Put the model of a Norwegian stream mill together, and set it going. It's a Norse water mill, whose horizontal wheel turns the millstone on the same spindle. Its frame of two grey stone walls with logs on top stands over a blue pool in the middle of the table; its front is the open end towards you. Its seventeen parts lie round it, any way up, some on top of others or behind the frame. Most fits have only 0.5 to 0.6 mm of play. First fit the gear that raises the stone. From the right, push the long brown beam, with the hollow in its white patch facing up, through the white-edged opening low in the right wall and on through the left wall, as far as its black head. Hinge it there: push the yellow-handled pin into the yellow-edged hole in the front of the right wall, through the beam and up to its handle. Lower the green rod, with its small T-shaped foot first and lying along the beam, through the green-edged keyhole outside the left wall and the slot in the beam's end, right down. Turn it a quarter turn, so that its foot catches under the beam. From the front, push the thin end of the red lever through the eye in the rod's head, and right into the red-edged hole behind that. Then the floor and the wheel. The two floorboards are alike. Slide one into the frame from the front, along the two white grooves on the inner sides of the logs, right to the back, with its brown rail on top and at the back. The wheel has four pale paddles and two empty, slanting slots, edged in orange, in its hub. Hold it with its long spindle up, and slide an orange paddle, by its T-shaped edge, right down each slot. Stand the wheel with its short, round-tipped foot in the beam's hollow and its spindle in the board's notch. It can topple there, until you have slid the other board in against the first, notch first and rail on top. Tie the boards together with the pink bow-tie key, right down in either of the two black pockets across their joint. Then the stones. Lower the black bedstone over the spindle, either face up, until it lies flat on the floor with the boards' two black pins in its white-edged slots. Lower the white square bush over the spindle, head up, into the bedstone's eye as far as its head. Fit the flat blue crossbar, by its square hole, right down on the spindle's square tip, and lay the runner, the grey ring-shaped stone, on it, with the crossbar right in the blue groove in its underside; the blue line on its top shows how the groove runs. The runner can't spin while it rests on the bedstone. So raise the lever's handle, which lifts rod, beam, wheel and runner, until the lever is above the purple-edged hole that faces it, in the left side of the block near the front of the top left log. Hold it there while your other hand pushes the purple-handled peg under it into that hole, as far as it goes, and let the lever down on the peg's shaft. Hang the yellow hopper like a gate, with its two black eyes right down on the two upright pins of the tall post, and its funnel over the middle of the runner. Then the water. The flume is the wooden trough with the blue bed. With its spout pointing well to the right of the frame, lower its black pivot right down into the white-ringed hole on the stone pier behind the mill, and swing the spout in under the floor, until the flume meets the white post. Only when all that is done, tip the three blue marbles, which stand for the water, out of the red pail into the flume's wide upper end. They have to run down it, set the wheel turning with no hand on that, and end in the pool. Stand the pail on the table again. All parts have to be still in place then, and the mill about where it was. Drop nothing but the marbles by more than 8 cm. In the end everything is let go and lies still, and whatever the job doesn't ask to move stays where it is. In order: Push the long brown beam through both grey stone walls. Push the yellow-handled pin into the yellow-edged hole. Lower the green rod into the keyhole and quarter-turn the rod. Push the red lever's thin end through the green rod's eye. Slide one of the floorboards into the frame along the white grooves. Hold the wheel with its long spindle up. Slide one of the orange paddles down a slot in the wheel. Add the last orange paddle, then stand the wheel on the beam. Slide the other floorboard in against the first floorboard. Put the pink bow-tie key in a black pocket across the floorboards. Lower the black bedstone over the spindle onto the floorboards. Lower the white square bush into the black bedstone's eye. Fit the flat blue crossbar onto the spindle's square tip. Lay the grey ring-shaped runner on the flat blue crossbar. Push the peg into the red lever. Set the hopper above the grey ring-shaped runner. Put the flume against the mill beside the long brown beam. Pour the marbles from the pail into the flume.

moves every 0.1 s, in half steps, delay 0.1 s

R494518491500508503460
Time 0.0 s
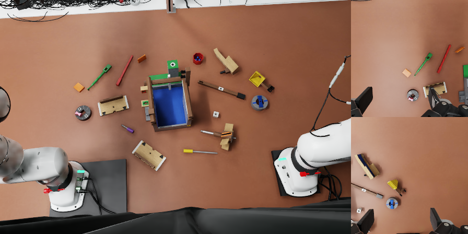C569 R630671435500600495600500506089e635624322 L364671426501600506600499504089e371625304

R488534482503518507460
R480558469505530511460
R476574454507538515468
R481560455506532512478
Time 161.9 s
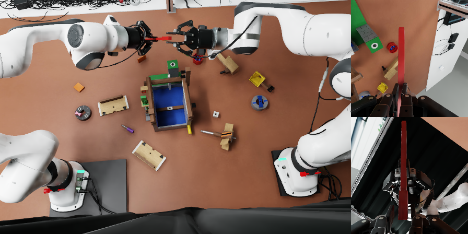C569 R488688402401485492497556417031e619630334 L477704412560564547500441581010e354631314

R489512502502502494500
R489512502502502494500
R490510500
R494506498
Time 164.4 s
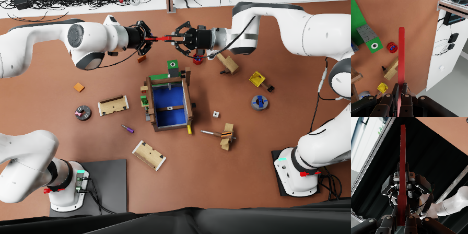C569 R486690402401487494498557418015e619630334 L477704412560564547500441581014e354631314

hold
hold
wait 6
L490490493
L479480485
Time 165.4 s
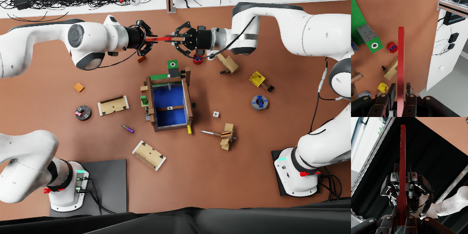C569 R486690402401487493498557418015e619630334 L477703412560564547500441581022e353631313

L464466475
L450458463
L440454453
L436450445e402520445
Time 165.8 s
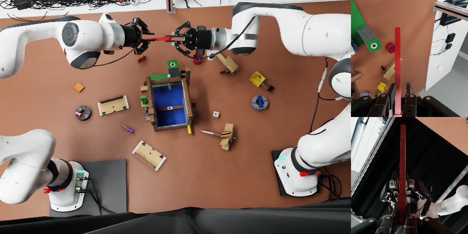C569 R486690402401487493498557418015e619630334 L473698410559564549501439579022e348631310

L450466453e424518459
L468486463
L485506472
L495516477
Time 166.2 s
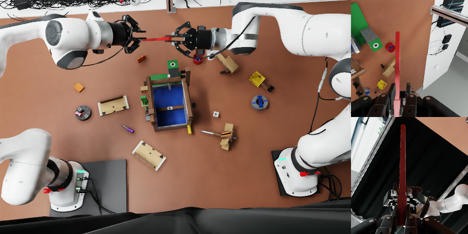C569 R486690402401487493498557418015e619630334 L467690407560563549499439580022e339632304

L498516482
L497514483
L496510488
L496506492
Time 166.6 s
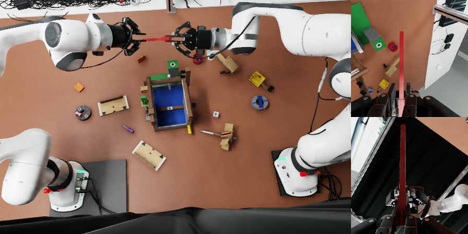C569 R486690402401487493498557418015e619630334 L467692405560564548500440580022e338633304

L497502498
hold
hold
hold
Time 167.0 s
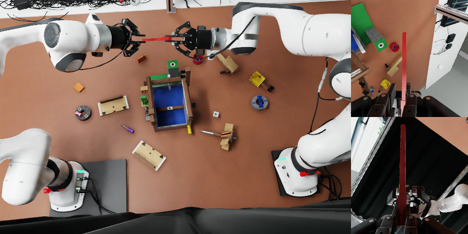C569 R486690402401487493498557418015e619630334 L466692404560564547500441581022e337633304

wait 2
R517500507508500489490 L483510496490496498500
R534502514516502477490 L464520492479494495500
R551506519524500463490 L442530486467490491500
R563506522527500455490 L426536480459488488500
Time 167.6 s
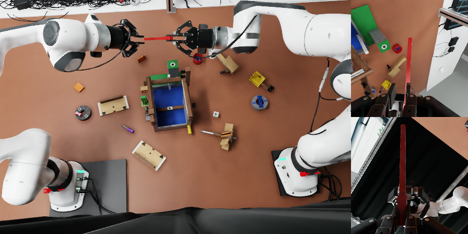C569 R488690403401492493500561420015e620629332 L464694403559567545498446584022e335634304

R548502515520500465490 L441528483468494490500
R550502513518500464490 L441530480466492489500
R552510512520498461490 L438536476461490490500e437544495
R542514513516498467490 L454530482469492493500
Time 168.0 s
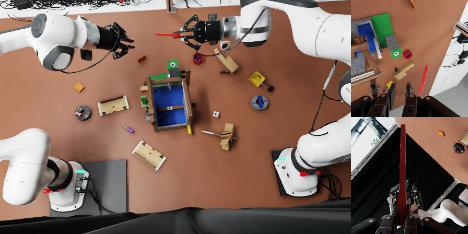C569 R496690405401510493512569429015e622626325 L453699401559573535491463592022e326640303

R546510518517498465490 L448534483466490493500
R551512521520498461490 L441540483463488493500
R542510520516498467490 L454534489469490495500
R545504522517496465490 L445538491466486496500
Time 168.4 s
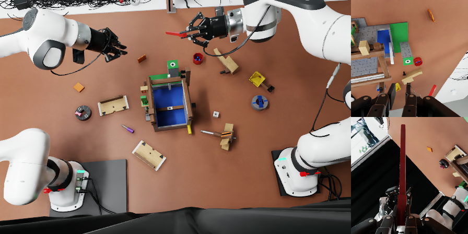C569 R503691407404527493525573436015e623625320 L445705398559577524486480597022e320644302

R550504526519496462490 L439542489461484497500
R538504527516496470490 L453534494470486498500
R541498532519496467490 L447536499467482499500e490506493
R546500532521494463490 L441542497461480500500e497500493
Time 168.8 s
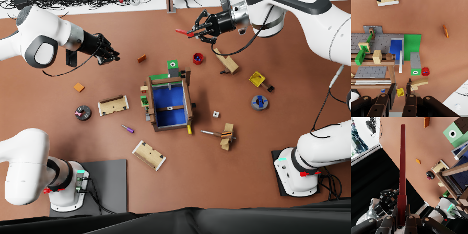C569 R509692408410542493539573444015e624624316 L437711395559580514481498598022e316648300

R537500531516496470490 L451534504469482503500
R540496533517494468490 L443540508467480506500
R546498535521492463490 L435544508463478508500
R537498534516494470490 L448536512470480508500
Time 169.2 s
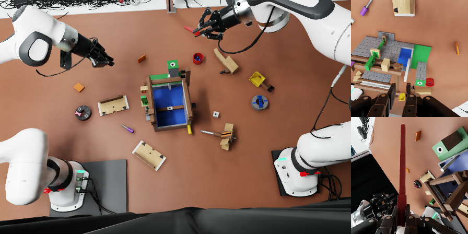C569 R516693410418557493553570453015e625623313 L429717392559581503475515596022e314649298

R539494535516492470490 L438540515468478511500
R546496535517488465490 L430544512462474515500
R537496531512490472490 L442536516470478515500e540464506
R542494530512486469490 L433534519468476517500e548454505
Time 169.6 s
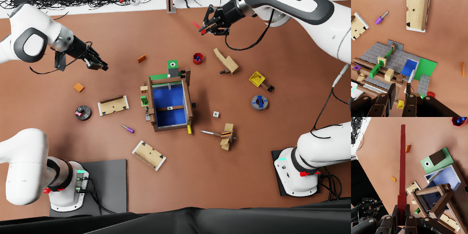C569 R522694413429570496566565462015e625623313 L422722389558581492468531590022e314649298

R551494531514484463490 L422532516466476520500
R561496535516480457490 L435526520473480520500
R563494539517478455490 L453518525483484517500
R562494541514478456490 L472510526492488514500e544462507
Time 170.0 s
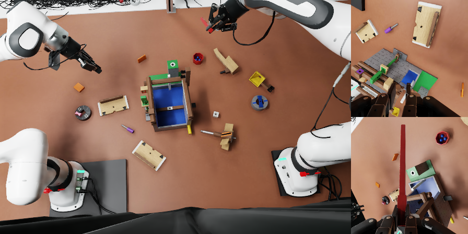C569 R531694415444583497580554473015e625623313 L414725388555582483462543582022e317646298

R562496544512478455490 L482508526496490512500e543464506
R561498545511476454490 L483508525498490510500
R561500548511476454490 L481508523499492512500
R538500544506482467490 L482506522500494510500
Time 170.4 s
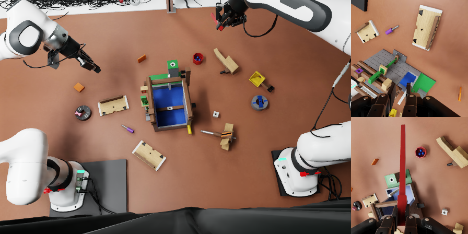C569 R541694418465594498593534487015e625623315 L413726389554582483459544580022e319643298

R530500541504484471490 L488506516500496507500
R527500538502484472490 L494504508
R528500537504484471490
R516498533502488480490
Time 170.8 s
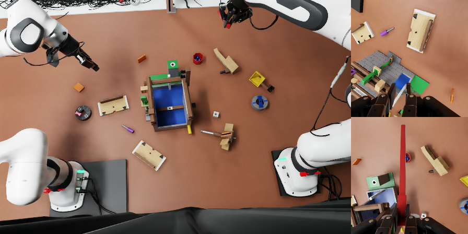C569 R548694420481598499598519496015e624624319 L411727392551585484455542579022e323641298

R511498532503490482490 L504498498e502498497
R511498532503490482490 L504498498e502498497
R514498532503490482490 L504498498
R512498531502490484490
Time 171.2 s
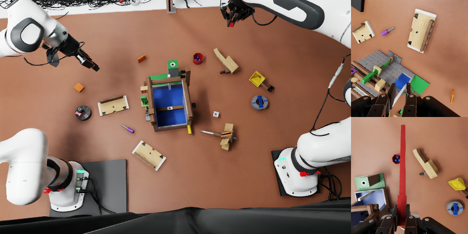C569 R552694422490599499599510501015e624625321 L411727391551584484455543578022e323640298

R512498531502490484490
R512498531502490484490
R508500530502490487490
R502500528501492491490
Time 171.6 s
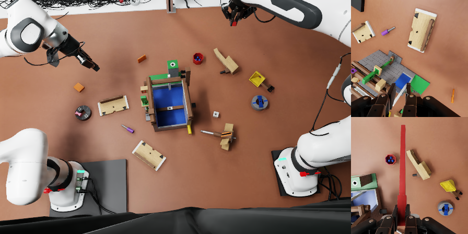C569 R555694423497600499600503504015e623625323 L411726391551584484455543579022e323640298

R499500526502494494490
R499498526501494496490
R498498523501496496490
R498498523501496496490
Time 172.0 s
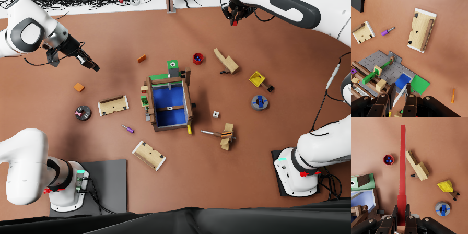C569 R555694423498600500600502505015e623626324 L411727391551584483455543579022e324640298

R495500521
R496500517
R498500510
R500498503
